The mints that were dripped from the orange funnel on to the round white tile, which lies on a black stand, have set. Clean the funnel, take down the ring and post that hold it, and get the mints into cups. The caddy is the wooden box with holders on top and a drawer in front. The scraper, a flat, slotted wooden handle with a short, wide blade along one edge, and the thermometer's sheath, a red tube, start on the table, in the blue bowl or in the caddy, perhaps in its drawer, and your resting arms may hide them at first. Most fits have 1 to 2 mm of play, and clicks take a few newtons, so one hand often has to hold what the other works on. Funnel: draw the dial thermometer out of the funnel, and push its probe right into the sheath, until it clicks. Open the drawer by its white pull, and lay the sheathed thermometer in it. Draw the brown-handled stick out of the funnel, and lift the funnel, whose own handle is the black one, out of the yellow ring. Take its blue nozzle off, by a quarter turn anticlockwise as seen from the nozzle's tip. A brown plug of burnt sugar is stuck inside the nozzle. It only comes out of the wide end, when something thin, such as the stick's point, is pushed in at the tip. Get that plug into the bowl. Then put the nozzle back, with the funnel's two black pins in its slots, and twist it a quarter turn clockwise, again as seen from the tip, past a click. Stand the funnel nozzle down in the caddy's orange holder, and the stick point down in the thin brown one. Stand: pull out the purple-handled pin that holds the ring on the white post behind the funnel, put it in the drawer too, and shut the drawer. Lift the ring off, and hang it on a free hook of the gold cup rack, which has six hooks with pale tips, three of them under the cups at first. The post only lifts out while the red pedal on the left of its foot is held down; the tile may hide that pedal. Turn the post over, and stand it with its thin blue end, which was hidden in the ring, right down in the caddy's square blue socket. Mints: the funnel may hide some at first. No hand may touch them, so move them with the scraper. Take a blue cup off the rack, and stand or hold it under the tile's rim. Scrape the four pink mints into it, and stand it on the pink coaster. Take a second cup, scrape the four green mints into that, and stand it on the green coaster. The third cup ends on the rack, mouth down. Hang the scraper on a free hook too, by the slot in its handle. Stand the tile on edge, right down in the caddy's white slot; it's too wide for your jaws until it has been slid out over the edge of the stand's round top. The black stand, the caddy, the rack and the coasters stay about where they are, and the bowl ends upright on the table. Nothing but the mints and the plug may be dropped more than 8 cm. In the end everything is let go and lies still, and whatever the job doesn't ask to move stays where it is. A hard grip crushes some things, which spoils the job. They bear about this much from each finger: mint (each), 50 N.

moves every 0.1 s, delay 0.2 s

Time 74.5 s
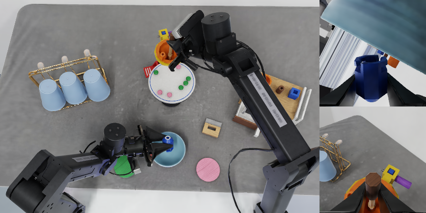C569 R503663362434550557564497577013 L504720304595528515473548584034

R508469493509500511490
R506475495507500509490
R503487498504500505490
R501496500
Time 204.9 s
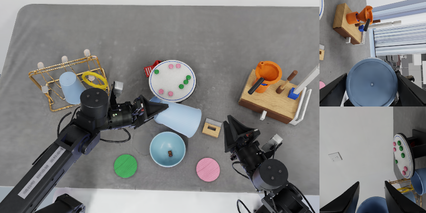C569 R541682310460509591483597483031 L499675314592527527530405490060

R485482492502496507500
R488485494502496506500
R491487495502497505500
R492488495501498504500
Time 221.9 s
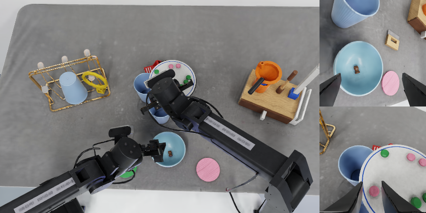C569 R495699343468566568587491549026 L492707298554570547581442493075

R529490500503489504500 L506499503512517514500
R529491500503489504500 L502499501523533524500
R525493499502490504500 L500500500530542530500
R521494499502491503500 L500500500532545531500
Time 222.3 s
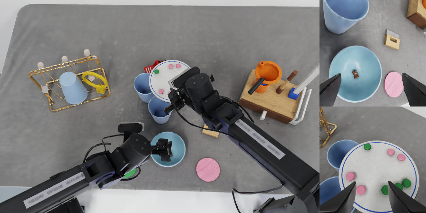C569 R509696343458563565581494559039 L495707299552572547585453477075

R524494499502490503500 L500500500529542529500
R531493499503489504500 L500500499527539526500
R528493499503489504500 L500500499521531521500
R527492497503489504500 L501500499519528519500
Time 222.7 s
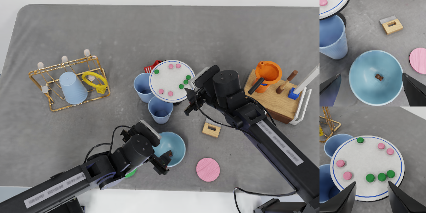C569 R520695342448560561574496567039 L495707300551573546567500426075

R530492496502488503500 L501499499520529519500
R533492496502488503500 L501499499520530520500
R532491495502487504500 L501500499521531521500
R532488495503487504500 L501500499522533522500
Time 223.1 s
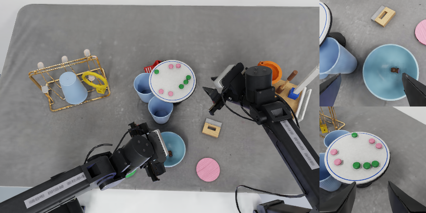C569 R533692342439556556566498575039 L495707300551573545531534411075

R529489496502488504500 L501500499520530520500
R524491495501489503500 L501500499523535523500
R521492495501489503500 L501500498527541527500
R512494495501493502500 L501501498529545529500
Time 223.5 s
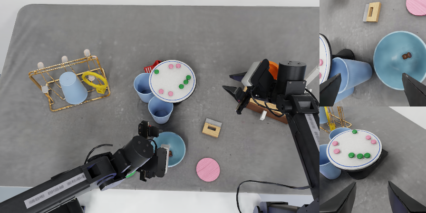C569 R547689341430552549557499582039 L495706300549574546484559421075

R503498496500496502500 L501501498530545530500
R498498498 L501500498531545530500
R497497499 L501499498531546530500
R498498499 L511504502519532523500
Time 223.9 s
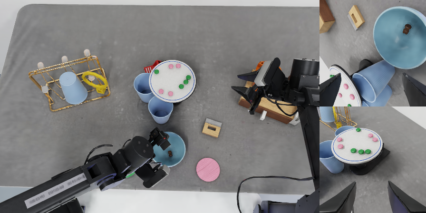C569 R551687340426551544552500586039 L495706301547574547430564469075

R498498499 L521509506508517515500
R499499499 L529513508503508512500
L532514510502506512500
L531514510501505511500
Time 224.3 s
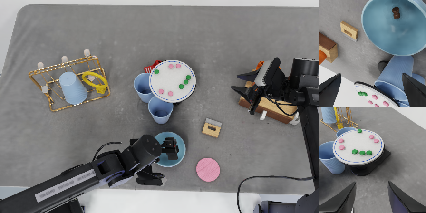C569 R551687340425550544551500586039 L500708302544577547411545510075

L529516510501505512500
L529518509501506512500
L528519509500506512500
L528521508500506513500
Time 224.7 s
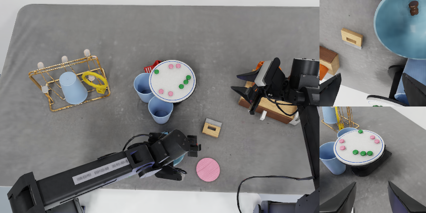C569 R551687340425550544550500586039 L513714307536581547407531518075

L528522508501505513500
L526524508501505513500
L523524507500505512500
L519522505499505510500
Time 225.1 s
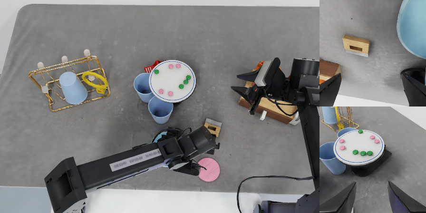C569 R551687340425550544550500586039 L525720311527584547404517524075

L514520504499504509500
L511517502499503507500
L508515501499503506500
L506513500499502506500
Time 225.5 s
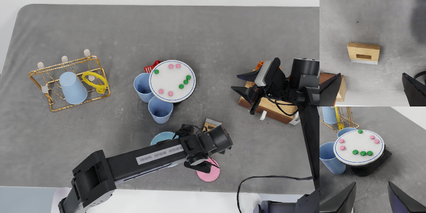C569 R551687340425550544550500586039 L533727314521586547405507529075

L504512500499502505500
L503512499499502504500
L503512499499502504500
L503511499499502504500
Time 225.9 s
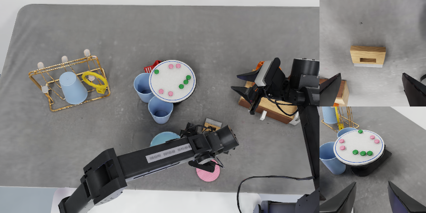C569 R551687340425550544550500586039 L536730315518586548405502531075

L503511499498502504500
L502510499498501504500
L500508498498501503500
L498507497498501503500
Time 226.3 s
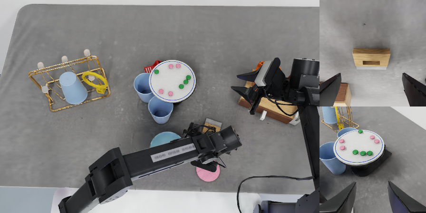C569 R551687340425550544550500586039 L538732315517586548406500533075

L498506497498501503500
L498506497
L498507497
L498505497
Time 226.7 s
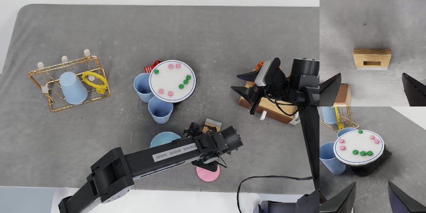C569 R551687340425550544550500586039 L539732315516586548406499533075

L500503498
L500502499
hold
hold
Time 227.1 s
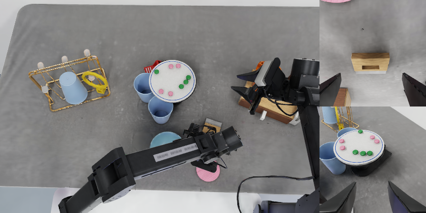C569 R551687340425550544550500586039 L538733315514587548406497533075

hold
L502508503
L504515507500501499500
L505520511
L505521513
L504517510
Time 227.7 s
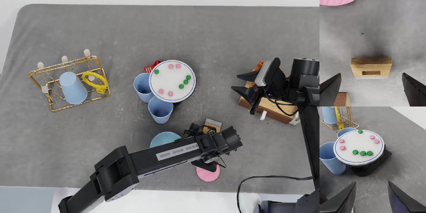C569 R551687340425550544550500586039 L539737316515587547406497534075

L503513507
L503505503
L502502502
L500501501500500500460
